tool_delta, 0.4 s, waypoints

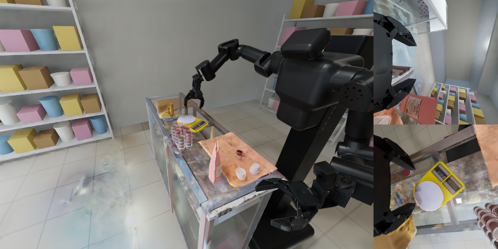R 48 517 1093, -10 99 11, -99 -9 -14, 103. L 229 474 284, -96 27 -3, -3 -1 100, 103. Camera 618, 0 51 86, 100 0 0

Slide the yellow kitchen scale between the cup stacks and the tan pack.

R496548520492496445499
